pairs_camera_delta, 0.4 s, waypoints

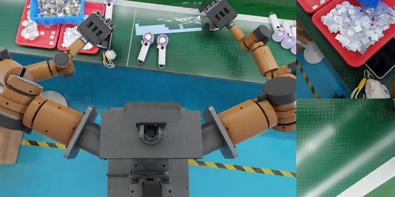R 360 -490 1500, -6 2 100, 3 100 -2, 81, tips -96 -72 150, -125 -151 153, -101 -171 151, -37 -90 43, -19 -109 35. L -235 -341 1358, -9 16 98, 8 -98 17, 63, tips -95 71 152, -112 136 153, -88 155 151, -37 90 42, -19 109 35. Camera 1358, 1 -23 -97

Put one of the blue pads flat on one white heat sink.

R: position x=+2 y=+20 z=-4 rotation rx=-0.2 ry=-0.2 rz=-1.0 grip=-1 thumb thumb_x=+0 thumb_y=+0 thumb_z=+0 middle middle_x=+0 middle_y=-1 middle_z=+0 ring ring_x=+0 ring_y=+0 ring_z=-1 little little_x=+0 little_y=+0 little_z=-1 | L: position x=+0 y=+0 z=+0 rotation rx=+0.1 ry=-0.1 rz=+0.0 grip=-1 thumb thumb_x=+1 thumb_y=+1 thumb_z=-1 index index_x=+0 index_y=+0 index_z=+0 middle middle_x=+0 middle_y=+0 middle_z=+0 ring ring_x=+0 ring_y=+0 ring_z=+0 little little_x=+0 little_y=+0 little_z=+0
